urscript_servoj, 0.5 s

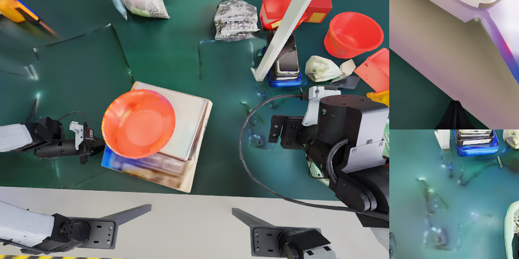R joints 15 64 55 -40 15 10, 310 -275 206, 68 -9 -73, -5 -100 8, 98. L joints 24 114 49 -41 60 97, 277 275 16, 22 -85 -48, -92 -35 18, 0. Camera 141 -40 617, 32 3 -95, 4 -100 -2
servoj([0.2545, 1.1085, 0.9528, -0.6968, 0.2638, 0.1703]) # right
rq_move(1) # right
servoj([0.4241, 1.9929, 0.8466, -0.7139, 1.0453, 1.6949]) # left
rq_move(255) # left

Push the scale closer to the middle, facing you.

servoj([0.2675, 1.9365, 0.7441, -0.5844, 1.2395, 1.6223]) # left
